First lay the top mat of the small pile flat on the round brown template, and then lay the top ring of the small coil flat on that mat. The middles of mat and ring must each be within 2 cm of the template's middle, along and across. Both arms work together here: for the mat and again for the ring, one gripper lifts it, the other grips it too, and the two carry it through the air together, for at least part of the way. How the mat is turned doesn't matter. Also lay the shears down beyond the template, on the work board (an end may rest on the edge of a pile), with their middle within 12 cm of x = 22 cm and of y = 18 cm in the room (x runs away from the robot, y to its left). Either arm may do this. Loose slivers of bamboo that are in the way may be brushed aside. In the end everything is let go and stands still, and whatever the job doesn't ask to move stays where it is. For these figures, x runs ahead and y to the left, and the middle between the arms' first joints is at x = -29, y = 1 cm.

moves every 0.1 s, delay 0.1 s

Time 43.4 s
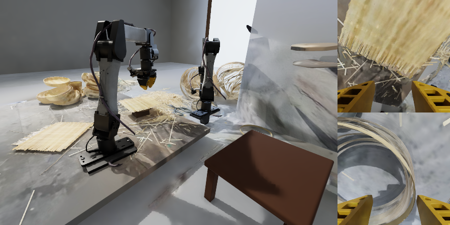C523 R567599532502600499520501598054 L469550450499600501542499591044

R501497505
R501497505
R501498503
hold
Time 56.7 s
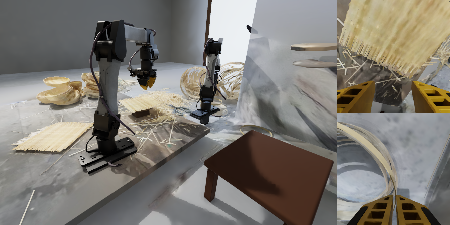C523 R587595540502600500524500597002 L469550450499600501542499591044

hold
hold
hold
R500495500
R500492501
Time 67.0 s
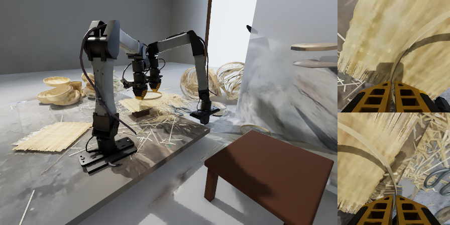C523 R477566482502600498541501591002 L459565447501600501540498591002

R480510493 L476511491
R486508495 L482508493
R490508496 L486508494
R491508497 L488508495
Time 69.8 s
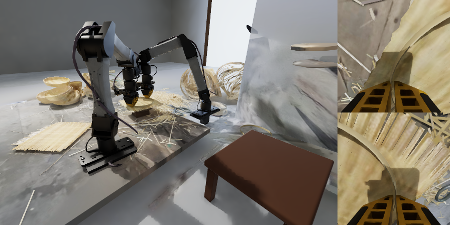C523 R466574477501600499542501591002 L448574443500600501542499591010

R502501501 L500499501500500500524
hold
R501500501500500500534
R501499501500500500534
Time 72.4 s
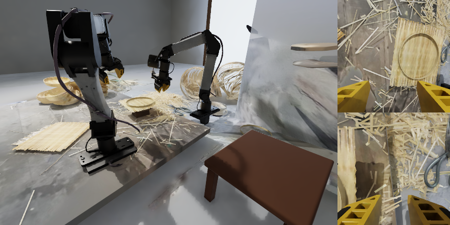C523 R487568490485596521579499561031 L430535435501589546571468562056

R529518522502505502500 L505496498505512500500
R529519521502502501500 L505499499504508499500
R529519520 L506499499503506499500
R529519519 L505500499503504499500
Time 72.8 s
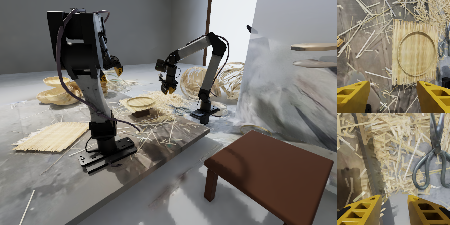C523 R498575498485596525584499554031 L430534434504587549577466554056

R528519518 L505500499502503499500
R527520517500497501500 L505500499502503499500
R527521516500496501500 L504501499
R527521516500496501500 L503502500
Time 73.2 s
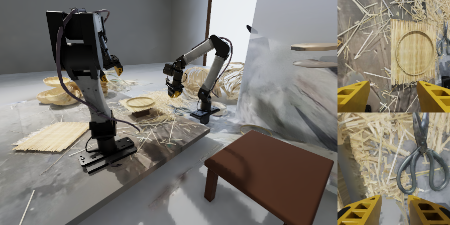C523 R509583505486596526585499552031 L430533434505586550578465552056

R527521516500495501500 L502502500
R526520516500495501500
R524519514499494501500
R520516512499494502500
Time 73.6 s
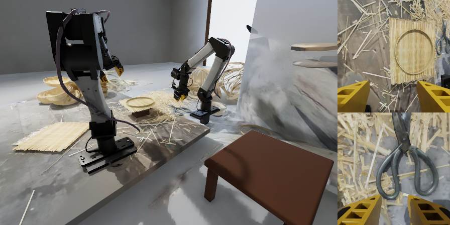C523 R520591511486596526586498551031 L431534434507586550578464551056

R515514510500494502500
R507508505499494502500
R505508503499495501500
R505508504499496501500
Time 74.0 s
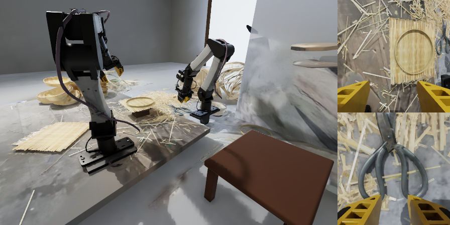C523 R526595515486595527585498553031 L431534434507586550578464551056

R507509504
R506508504
R504506504
R503505502
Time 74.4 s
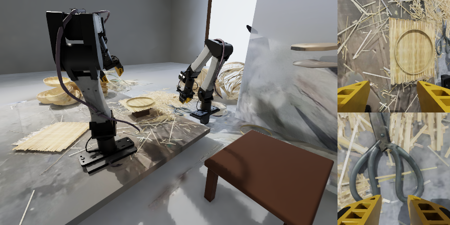C523 R529598516486595526584498554031 L431534434507586550578464551056

R503505502
R503506503
R503506503
R500504501
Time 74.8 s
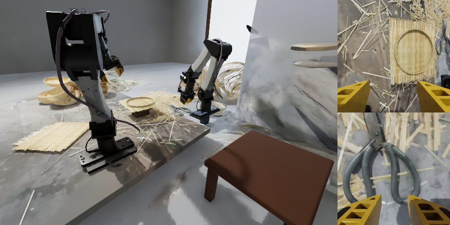C523 R531599517486595526584498555031 L431534434507586550578464551056

R498502500
R497501500
R498501500
R498501500
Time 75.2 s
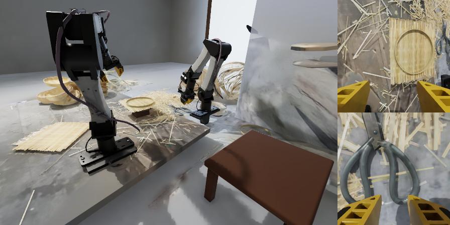C523 R531600517485596526583498555031 L431534434507586550578464551056

R498501500
hold
hold
hold
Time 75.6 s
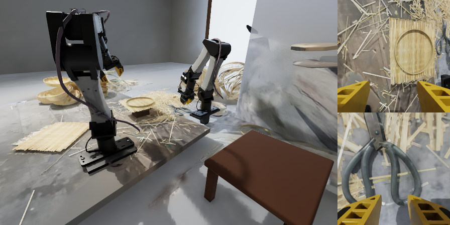C523 R530600517484596525583499556031 L431534434507586550578464551056

hold
R502509496497500499500
R504517492494500497500
R505527489493499496500
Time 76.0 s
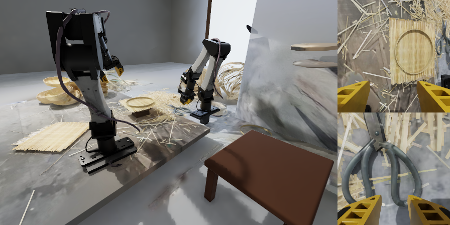C523 R530601517484596524583500556031 L431534434507586550578464551056

R504528492494498496500
R502521494495498497500
R500516498498498499500
R497513504502498501500
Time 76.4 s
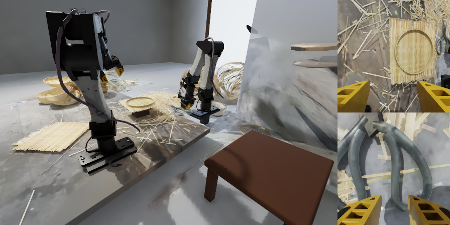C523 R532610515487598517583501556031 L431534434507586550578464551056

R497512503
R498509502501499500500
R497506503502499501500
R497505505
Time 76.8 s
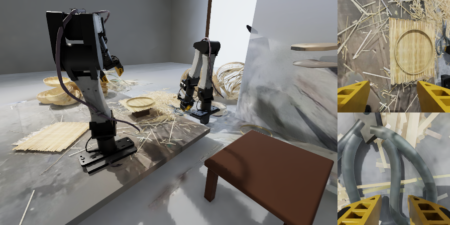C523 R530613517485597521582500557031 L431534434507586550578464551056

R498504502
R498502502501499500500
R496498506503500502500
R496498506503500502500
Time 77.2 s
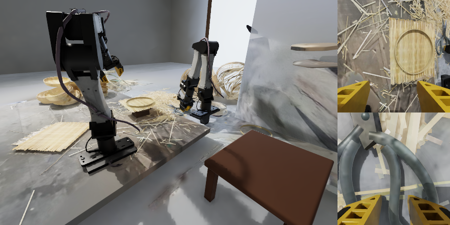C523 R529614519484596522582500558031 L431534434507586550578464551056

R498499502
hold
hold
hold
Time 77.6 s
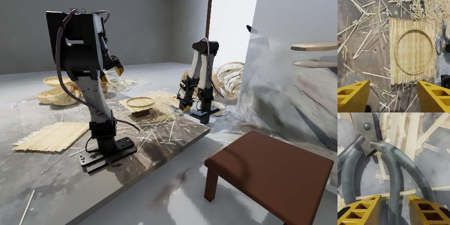C523 R529614520483595524582500558031 L431534434507586550578464551056

R500499500500500500469
R500499500500500499469
R500499500500500500489
R500499500500500500489
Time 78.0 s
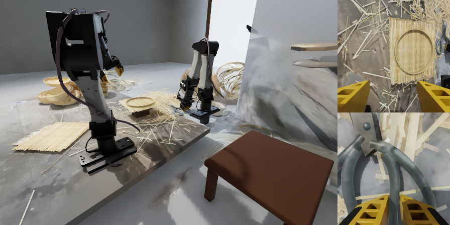C523 R529614520483595524582500558012 L431534434507586550578464551056

R500499500500500500489
hold
R500496500
R500494500
R499486502
R497479504
R494469510503500501490
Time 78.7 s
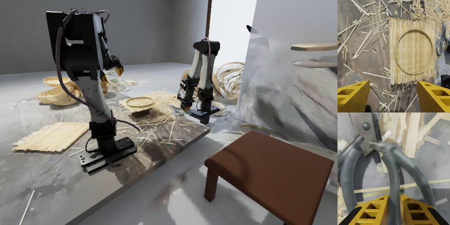C523 R530613517485597521582501558012 L431534434507586550578464551056

R490460518506500502490
R486451526508500504490
R483444532511500505490
R479445532510500505490
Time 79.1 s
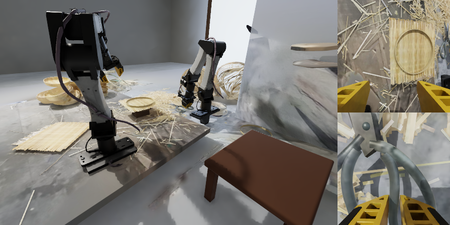C523 R532605515487598516582501558012 L431534434507586550578464551056

R478447531510499505490
R470455530509498505490
R464460529509497505490
R457468529508496505490
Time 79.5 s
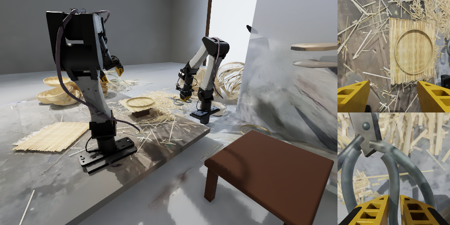C523 R527593519486597519580500560012 L431534434507586550578464551056

R454476528505496504490
R452481526504496503490
R450481527504496503490
R450480527505496504490
